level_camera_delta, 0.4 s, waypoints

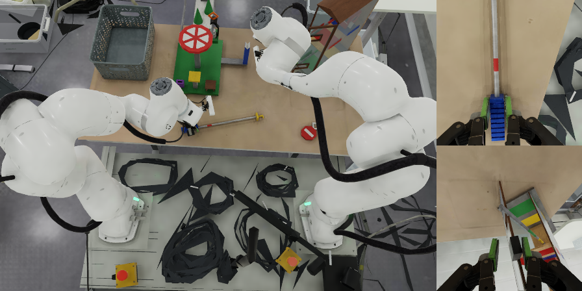R 297 984 746, 48 84 25, -18 -18 97, 32. L -79 1158 534, 24 97 5, 20 0 -98, 21. Camera 1178, 1 93 37, 100 -1 0

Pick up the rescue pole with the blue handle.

R529500444493457502499 L503497500500500500479
